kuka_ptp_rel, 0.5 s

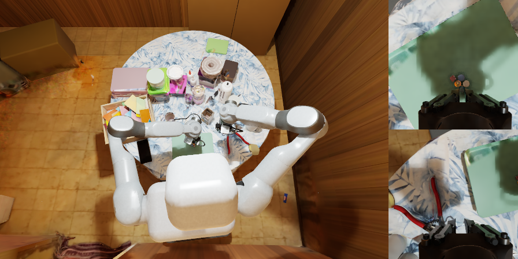R joints 64 47 -122 113 0 17 -49, 383 -219 155, 0 0 -100, 25 97 0, 19. L joints -23 -77 85 -95 28 -31 60, 369 -42 71, 0 0 -100, 50 87 0, 11. Camera 19 -28 1360, 32 -2 -95, -10 -99 -1

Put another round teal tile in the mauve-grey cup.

R: GRIP(18.4)
L: PTP_REL {A1 -5.09, A2 2.09, A3 -2.05, A4 -2.85, A5 -5.28, A6 -2.14, A7 2.48}
L: GRIP(7.2)
